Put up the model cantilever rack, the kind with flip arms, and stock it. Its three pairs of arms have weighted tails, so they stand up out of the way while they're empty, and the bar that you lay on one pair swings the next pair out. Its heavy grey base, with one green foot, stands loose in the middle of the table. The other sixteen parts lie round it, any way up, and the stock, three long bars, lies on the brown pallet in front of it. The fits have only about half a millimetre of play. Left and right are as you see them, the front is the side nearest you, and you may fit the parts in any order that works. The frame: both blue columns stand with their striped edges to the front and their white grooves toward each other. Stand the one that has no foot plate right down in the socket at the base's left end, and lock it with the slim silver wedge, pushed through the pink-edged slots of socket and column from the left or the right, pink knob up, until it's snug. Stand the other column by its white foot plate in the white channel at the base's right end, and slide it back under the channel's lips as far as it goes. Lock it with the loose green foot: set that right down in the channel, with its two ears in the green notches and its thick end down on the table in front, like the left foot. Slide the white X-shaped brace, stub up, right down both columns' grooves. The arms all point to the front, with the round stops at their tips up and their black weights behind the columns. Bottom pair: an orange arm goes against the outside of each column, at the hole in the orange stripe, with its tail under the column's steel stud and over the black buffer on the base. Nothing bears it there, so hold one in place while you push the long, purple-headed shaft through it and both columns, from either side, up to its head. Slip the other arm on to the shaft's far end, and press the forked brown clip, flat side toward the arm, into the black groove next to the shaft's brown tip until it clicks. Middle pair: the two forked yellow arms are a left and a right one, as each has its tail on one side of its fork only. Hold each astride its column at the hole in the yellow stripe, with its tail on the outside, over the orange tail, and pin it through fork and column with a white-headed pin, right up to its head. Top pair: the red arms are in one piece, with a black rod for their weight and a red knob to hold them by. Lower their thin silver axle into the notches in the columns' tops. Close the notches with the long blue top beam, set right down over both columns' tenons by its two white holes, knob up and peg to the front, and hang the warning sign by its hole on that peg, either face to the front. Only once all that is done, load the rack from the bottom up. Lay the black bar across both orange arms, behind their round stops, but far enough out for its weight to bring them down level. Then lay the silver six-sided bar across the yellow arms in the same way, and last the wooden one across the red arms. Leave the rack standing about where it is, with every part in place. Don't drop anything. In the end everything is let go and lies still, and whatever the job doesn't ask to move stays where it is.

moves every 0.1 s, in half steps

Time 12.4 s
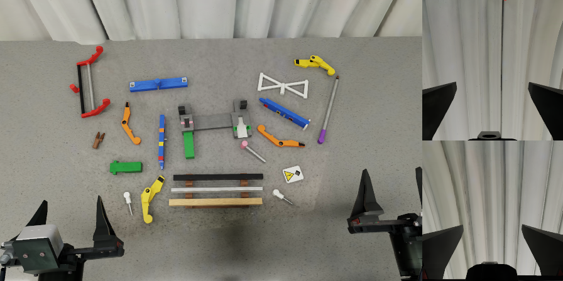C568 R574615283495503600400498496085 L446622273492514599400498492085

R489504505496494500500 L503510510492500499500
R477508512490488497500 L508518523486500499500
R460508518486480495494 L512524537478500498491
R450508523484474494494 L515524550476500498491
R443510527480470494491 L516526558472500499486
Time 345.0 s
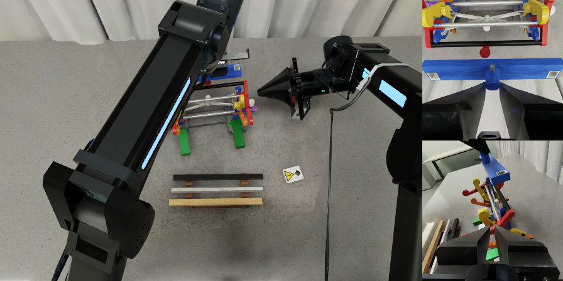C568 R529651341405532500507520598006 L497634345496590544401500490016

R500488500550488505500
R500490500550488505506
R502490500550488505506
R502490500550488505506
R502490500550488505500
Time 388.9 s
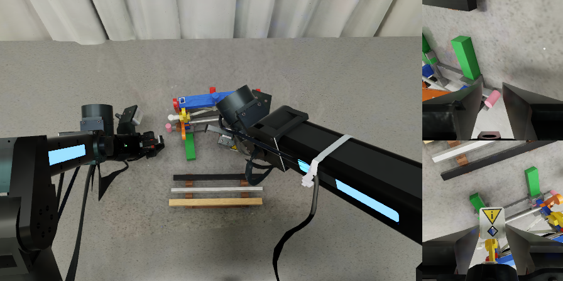C568 R518657313492593536405482525037 L470682318555578531418556505023

R463460533532470485490
R462462535532470485490
R466466535530472485490
R477474528521482490490
R481476526517484492490
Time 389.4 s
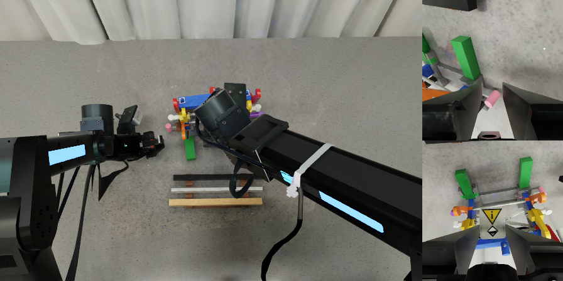C568 R510653318494585553400493500037 L470682318555578531418556505023

R483478527517486494490
R482478524517486494490
R484480521514488497490
R488482521512490497490
R492484523512492499490
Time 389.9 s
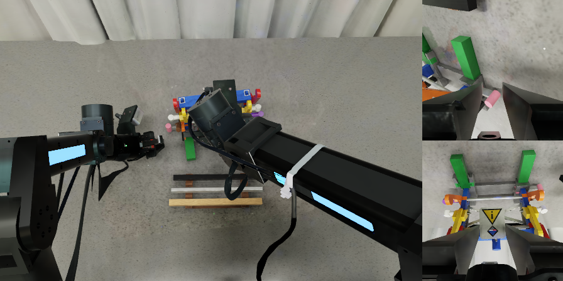C568 R507652321493581558400498491037 L470682318555578531418556505023

R492484525512492499490
R490484525510494499490
R494484522508496499490
R496484516506498501490
R499484512
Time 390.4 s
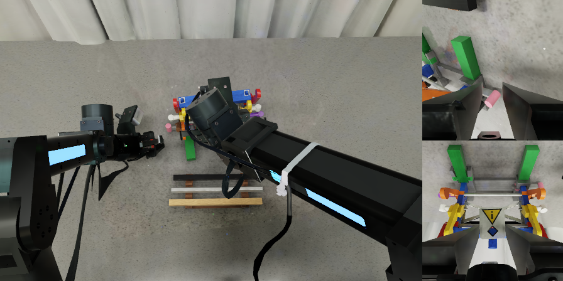C568 R506652323493579561401501487037 L470682318555578531418556505023

R499484512506500503490
R499484512506500503490
R499484510
R499486508
R499488506
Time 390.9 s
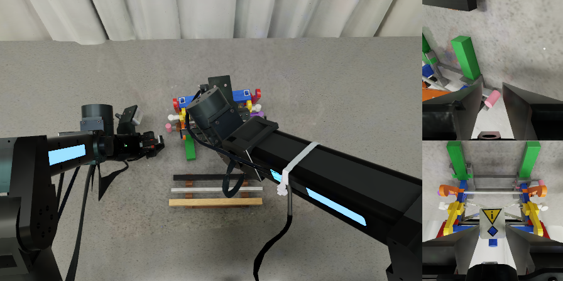C568 R506652324492578562401501487037 L470682318555578531418556505023

R498490504
R498492502
hold
hold
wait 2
R499502508
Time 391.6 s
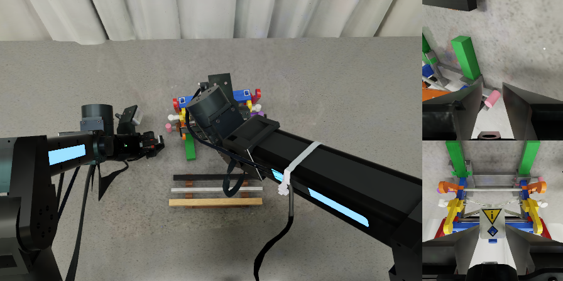C568 R506650325492577563401500487037 L470682318555578531418556505023

R496502516500500502490
R498506520
R498514516496500502490
R497514510
R497514508
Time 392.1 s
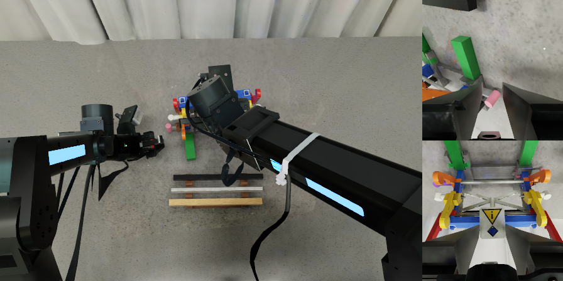C568 R506649329491577564401499488037 L470682318555578531418556505023

R497516506
R497516508
R497516510
R497512512
R497512510
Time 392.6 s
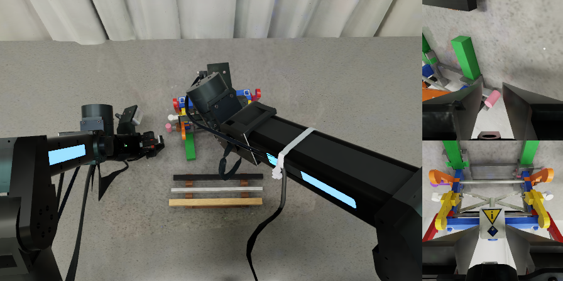C568 R505651331491577563401499487037 L470682318555578531418556505023

R499512508
R500512504
R500514502
R498512502
R498512502
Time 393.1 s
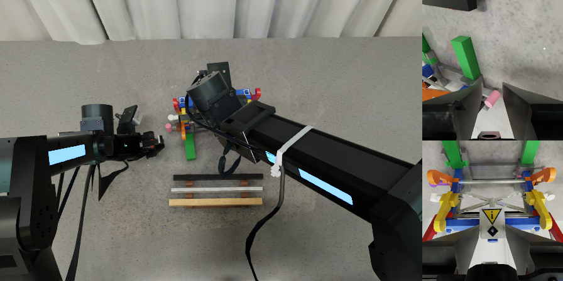C568 R505651332491577563401499487037 L470682318555578531418556505023

R500510500
R500510500
R500510500
R498508500
R500506500
R500504502
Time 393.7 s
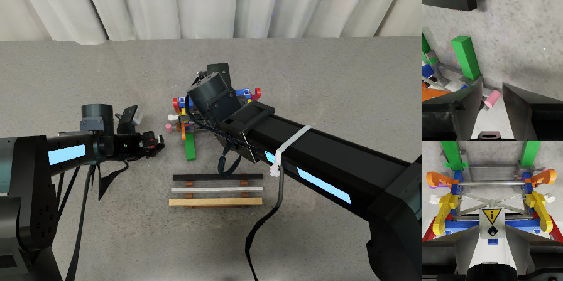C568 R505652332491578562401499487037 L470682318555578531418556505023

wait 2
R500502500
R500500500
R500500500500500500515
R500500500500500500515
R500500500500500500512
hold
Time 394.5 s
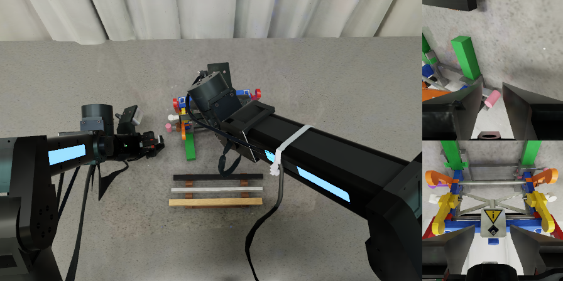C568 R505653332491578562401498487050 L470682318555578531418556505023

R498498496
hold
hold
hold
hold
hold
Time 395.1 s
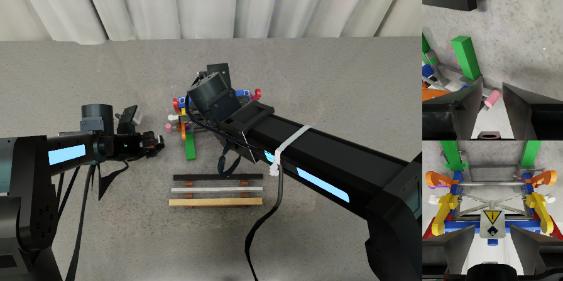C568 R505653332491578562401499487050 L470682318555578531418556505023

hold
R501484488
R504472476
R503470472498506502500
R507480473496512504500
R509496473489522507500
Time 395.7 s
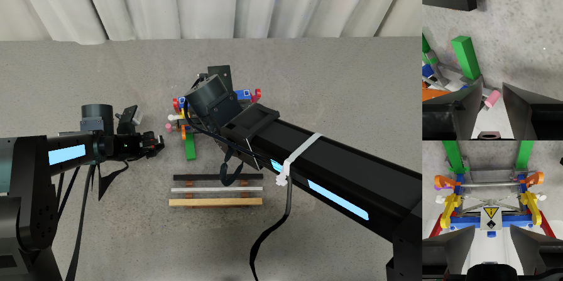C568 R505648326492579560401497490050 L470682318555578531418556505023

R511504473487530511500
R511514473485536515495
R511518473482540516495
R508520475482540516494
R507526473480540516500
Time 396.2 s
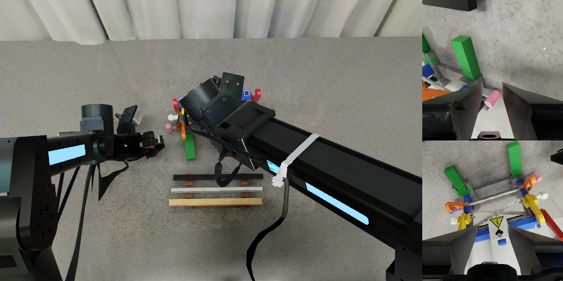C568 R507650321497585552403486518044 L470682318555578531418556505023

R507532471478540516495
R507532473478540516500
R509532473479542514500
R509534473479542514500
R510534475479542514494
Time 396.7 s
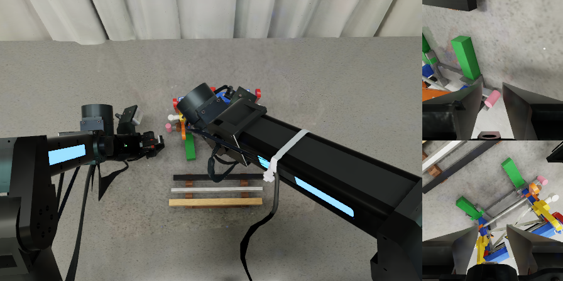C568 R507656315500592539416479549039 L470682318555578531418556505023

R510534475478540516494
R510534475478540516494
R508534475479540514500
R508536475479542514495
R510536477479542514500
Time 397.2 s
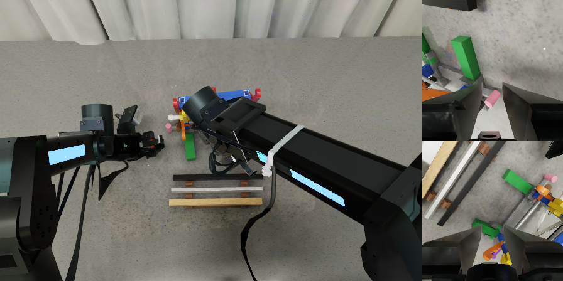C568 R508662310497597525438478575030 L470682318555578531418556505023

R510536477479542514500
R510536475479540514500
R508538475479540514500
R506538477479540514500
R506538478479540514500
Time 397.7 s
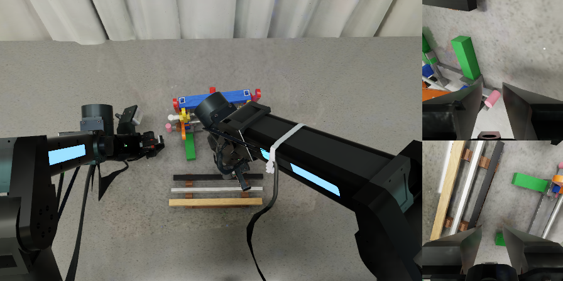C568 R509668305491599512463485592029 L470682318555578531418556505023

R506538478479540514500
R505526486487528509500
R505524486489524507500
R505526488489522507500
R505526486487522507500
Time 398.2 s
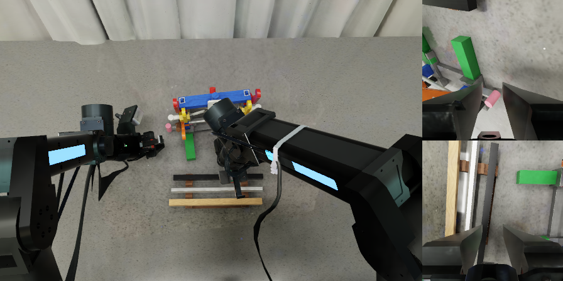C568 R509674302484599505485492599029 L470682318555578531418556505023

R505520490490516503500
R505520490492512501500
R507522493492512501500
R507522493492512503500
R505522492492510503500
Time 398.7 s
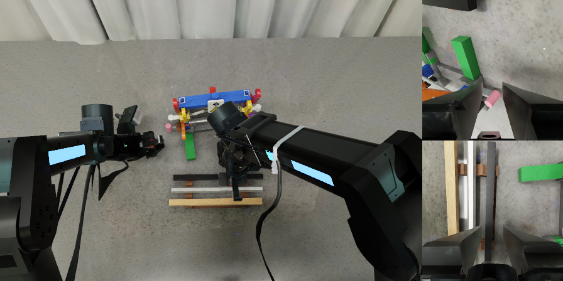C568 R509677301481598502495497600029 L470682318555578531418556505023

R505520492494508501500
R505514492496506500500
R507510495496504498500
R507508495
R507506495
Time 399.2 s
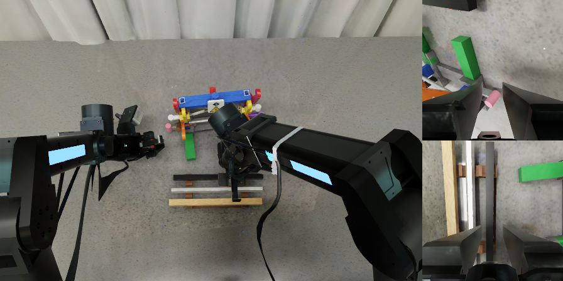C568 R509679301479598502498498600029 L470682318555578531418556505023

R507508493
R507508493
R507506495
R504504496
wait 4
R500514500
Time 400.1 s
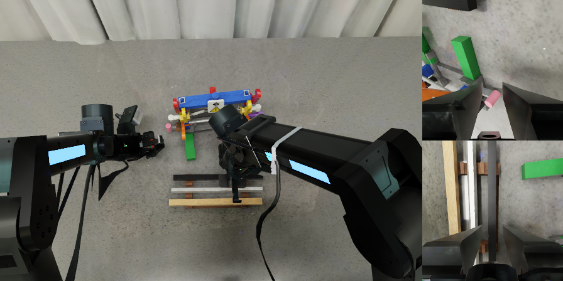C568 R510680300480598500499499600029 L470682318555578531418556505023

R500524500
R498520502
R495514506
R495514506
R496516504
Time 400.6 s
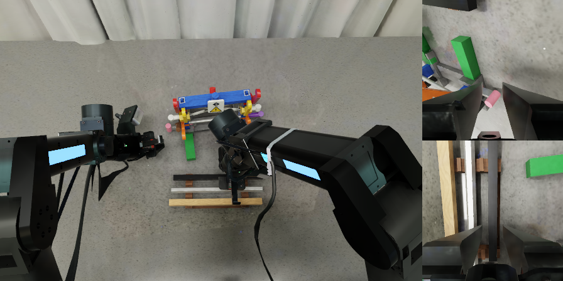C568 R510685299481598500499500600029 L470682318555578531418556505023

R496516502
R496514504
R496516504
R496512502
R496506502502500502471
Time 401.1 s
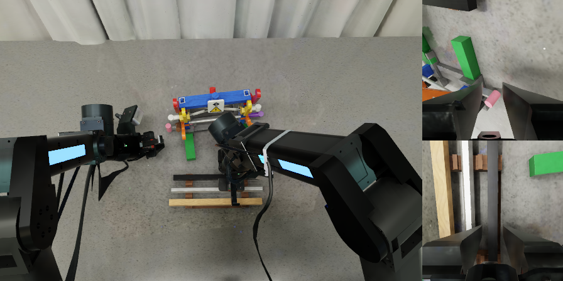C568 R510688299481598500499500600022 L470682318555578531418556505023

R496500502502500502471
R496500502502500500485
R498500502502500500488
R498500502502500500488
R498500502502500500488
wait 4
R500482502
R502466502504500500490
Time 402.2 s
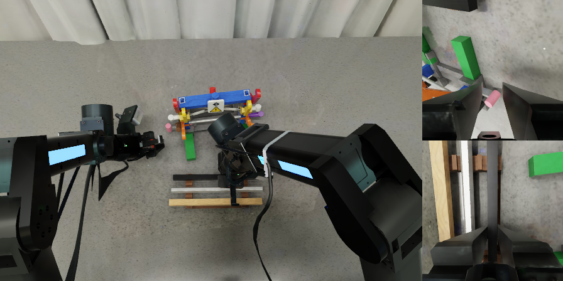C568 R510687299481598501499499600013 L470682318555578531418556505023

R501454510512498501490
R498450518520498504490
R497450526530496505490
R497450532536494505490
R496450540540494504490
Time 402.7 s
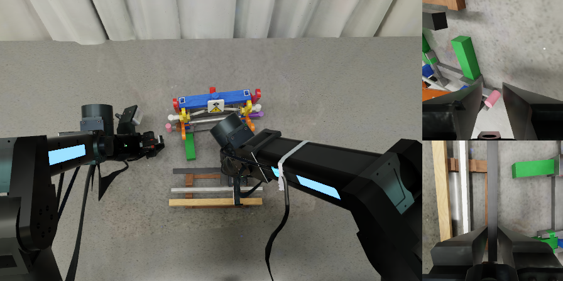C568 R511679302481597516498484599013 L470682318555578531418556505023

R494450542542494504490
R494452544544494506490
R494452544546494506490
R494452546546494506490
R491452547546494504490
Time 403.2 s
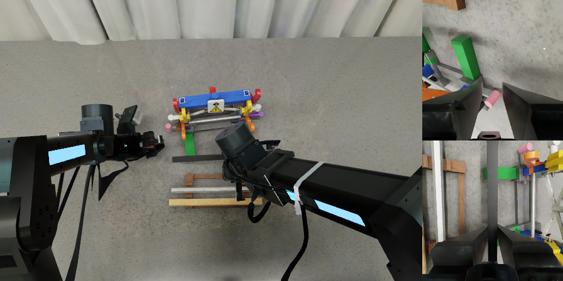C568 R511670309477586547495451587013 L470682318555578531418556505023

R491452549546494504490
R493450548548494507490
R493450550548494507490
R493450552548494507490
R493456550542494504490
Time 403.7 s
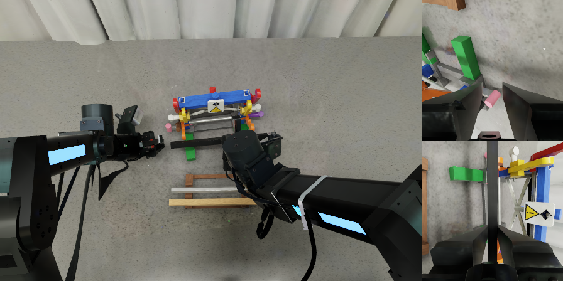C568 R510663318472566570494426567013 L470682318555578531418556505023

R496466542534496503490
R497472534528498503490
R497476526522498502490
R498480524518498502490
R497484526514498501490
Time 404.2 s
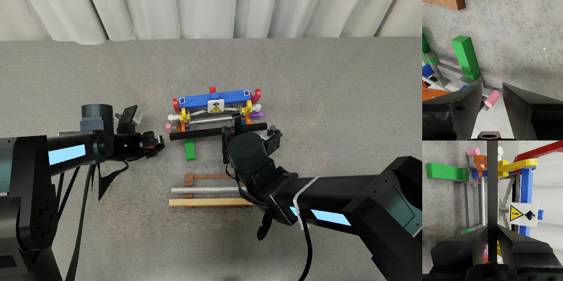C568 R510661322471555578493417555013 L470682318555578531418556505023

R499486528514498501490
R499484526514498501490
R498484520512498501490
R497484514508498501490
R499486510506498503490
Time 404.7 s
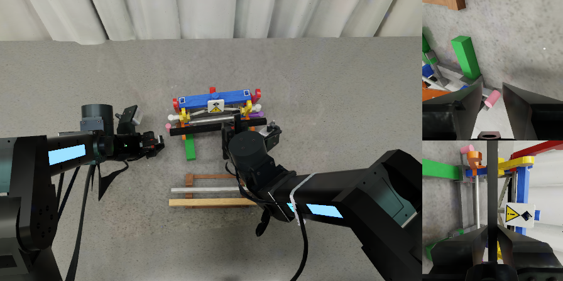C568 R510661325470551581493415552013 L470682318555578531418556505023

R499488510506498503490
R499488510506498503490
R497486510506498501490
R497490506
R498494502
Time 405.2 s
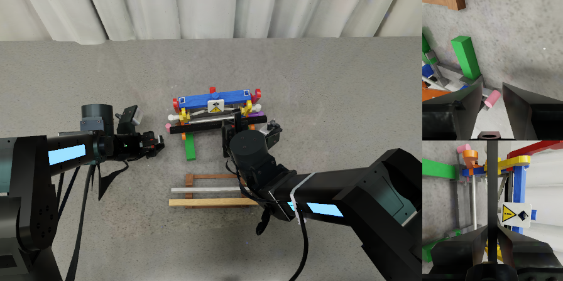C568 R510660326470549582493414550013 L470682318555578531418556505023

R498496502
hold
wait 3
R499504506
R499510514
R499518514
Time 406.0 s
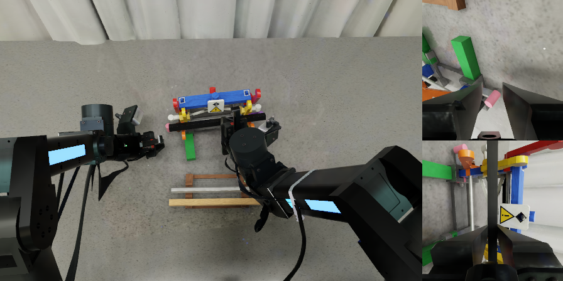C568 R509660328469548582493413549013 L470682318555578531418556505023

R499522512
R499522510
R501520510
R501520508
R499520506
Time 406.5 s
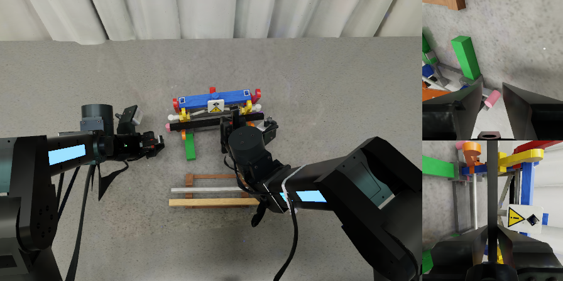C568 R509665330469549582493413549013 L470682318555578531418556505023

R500520504
R500520502
R500520500
R502520500
R502520498
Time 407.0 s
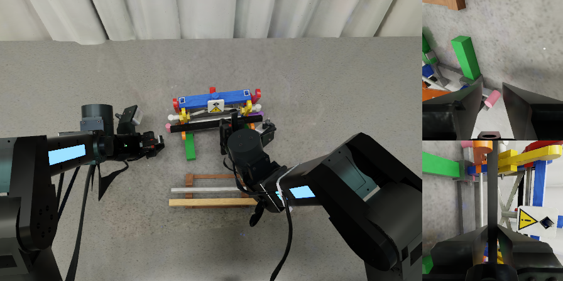C568 R509669331469549582493413549013 L470682318555578531418556505023

R500520496
R501518492
R501518488
R501514490
R501516490
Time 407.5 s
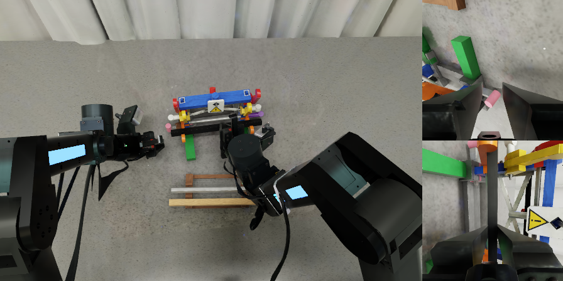C568 R509671329469548582493413549013 L470682318555578531418556505023

R503518490
R503518490
R503518492
R503520492
R503516494
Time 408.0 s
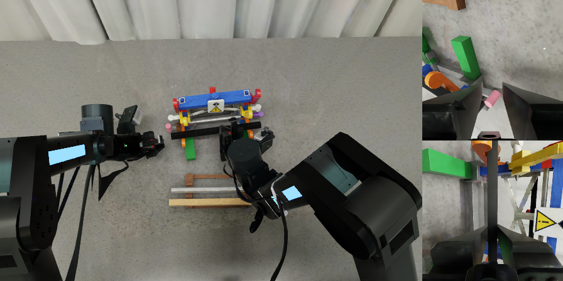C568 R508674328469548582493413548013 L470682318555578531418556505023

R504510496
R502508496
R502508496
R502508496
R504508496
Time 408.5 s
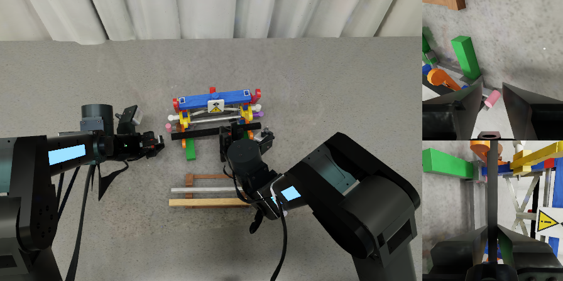C568 R509674328469548582493413548013 L470682318555578531418556505023

R502506496
R502504498
hold
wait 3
R500500500
R500498502
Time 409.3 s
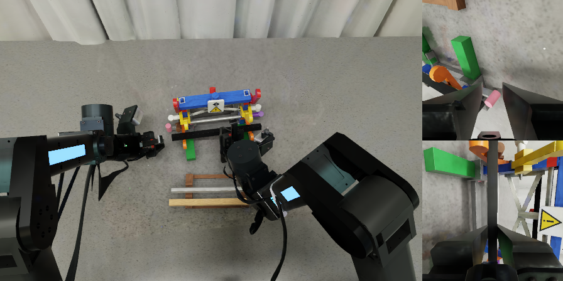C568 R509675328469548582493413549013 L470682318555578531418556505023

R500498502500500500514
R500498500500500500514
R500498500500500500511
hold
hold
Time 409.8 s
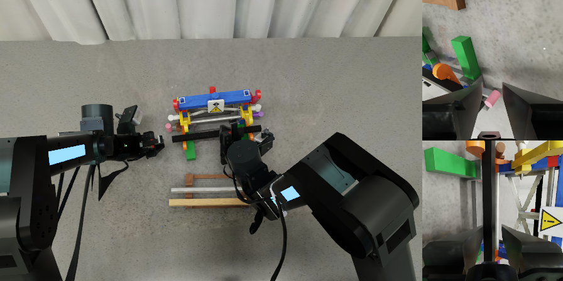C568 R509675328469549582493413549025 L470682318555578531418556505023

hold
hold
R505490486 L502498484502508502500
R509482471 L503494468503514506500
R520476464 L508490455505524511500
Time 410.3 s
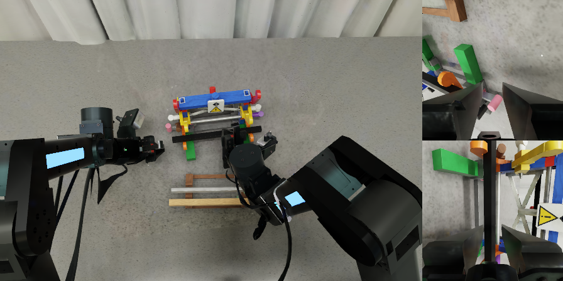C568 R510673324470549582493413550026 L470681314555578529417555510023

R528474463 L513490451507532513500
R549478473 L517492453507536515500
R564480482 L516494457507534515500
R559484490 L515494465507528513500
R558486502 L515496469507526511500
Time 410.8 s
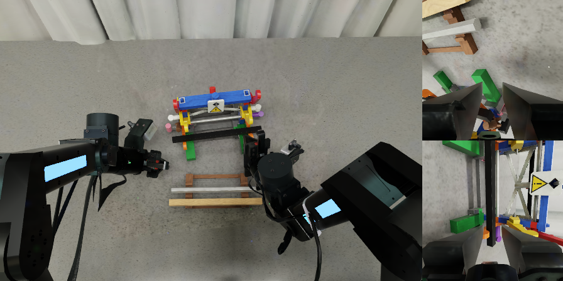C568 R524669318471549582494413550026 L473679305553582520417546533023

R559490510 L515496471505526511500
R569492515 L515496471505528513500
R543494510 L510498479503518508500
R534494517502494498500 L512498479503520508500
R545496529502494498500 L514496477505524511500
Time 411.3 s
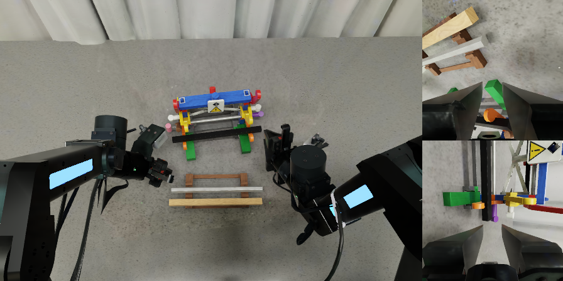C568 R537668323470548582494413549026 L476678300550585514421538549023

R557498532 L518494476505526511500
R545504535 L523496472507532513500
R531508537500494500500 L525498468506536517500
R518510522 L529496469508540517500
R504510502 L527496468506540517500
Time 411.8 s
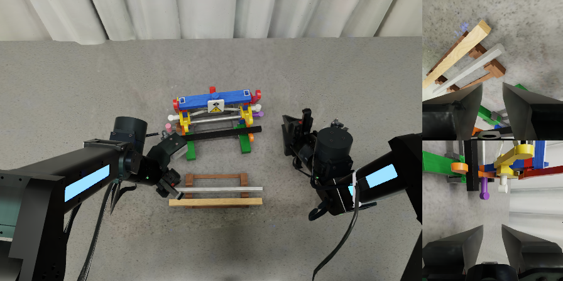C568 R547667331471547583494412548026 L482677294543590507434526570023

R494508495 L527498470506542517500
R496508496 L529498475508542517500
R496506496 L530496481508540517500
R496506496 L532496483508540517500
R498504498 L534498485508540517500
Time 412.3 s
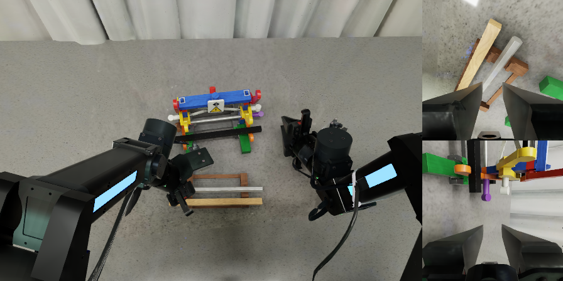C568 R547668331470548583494413548026 L488677290533594501455515588023

L533500487508540517500
L533502491508540517500
L533506491506540517500
L529512495504536517500
L524512498503528512500
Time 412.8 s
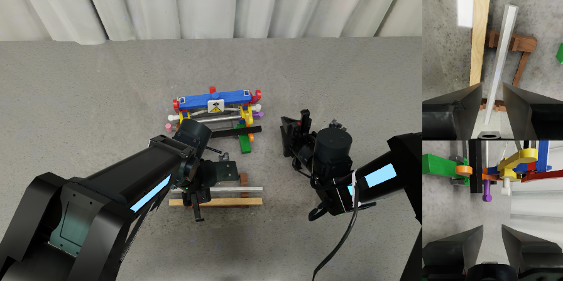C568 R546668330469548582493413548026 L497677289521598500486503599023

L518512500501522510500
L510508497499514506500
L508510497499510506500
L508512501500508504500
L510514501500508504500
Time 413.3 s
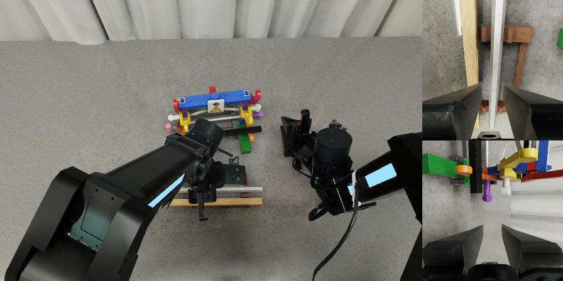C568 R546668330469548582493413548026 L499679290517599500495501600023

L510512503500508504500
L510512503500508504500
L506508499
L503506494
L500504496
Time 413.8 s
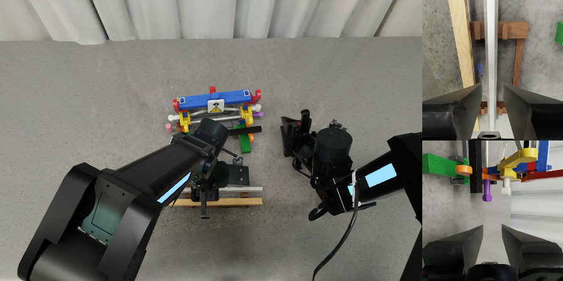C568 R546668330469548582493413548026 L501680291515599501499499600023

L501504494
L501504494
L501504494
hold
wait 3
L502512502
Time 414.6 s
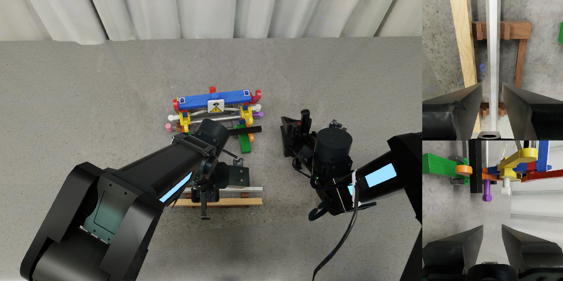C568 R546668330469548582493413548026 L501681291514599500500500600023

L504524502
L504520502500498500500
L504516502
L504516504
L502516504
